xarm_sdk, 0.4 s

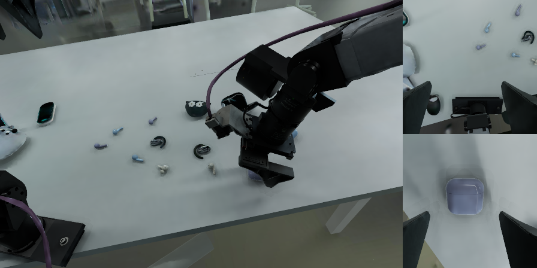R 214 -52 36, -2 34 -94, 100 5 0, 87. L 276 439 313, 44 -1 -90, 0 -100 1, 87. Camera -85 -7 427, 68 21 -70, 19 -98 -10
right.set_servo_cartesian([214.3, -52.3, 35.7, -179.9, -20.2, 92.7])
right.set_gripper_position(850)
left.set_servo_cartesian([276.2, 439.2, 312.5, 179.3, -26.2, 0.2])
left.set_gripper_position(850)

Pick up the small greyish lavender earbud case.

right.set_servo_cartesian([214.3, -42.7, 19.6, -178.5, -18.8, 91.8])
